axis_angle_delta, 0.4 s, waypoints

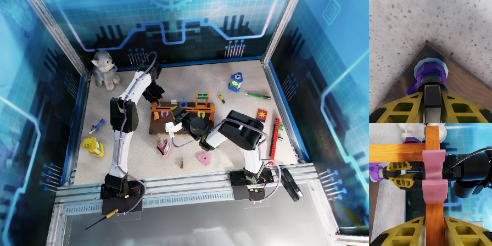R 330 37 147, 80 60 -1, 2 -1 100, 14. L 448 129 61, 1 -4 -100, 51 -86 4, 12. Camera -185 9 982, 46 -2 -89, -9 -100 -2

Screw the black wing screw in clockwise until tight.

right position: 0.0 0.0 0.0; rotation: -0.64 -0.23 0.73 0.2; gripper: 0.0
left position: 0.6 0.2 -0.5; rotation: 0.20 -0.21 -0.96 23.1; gripper: 0.9
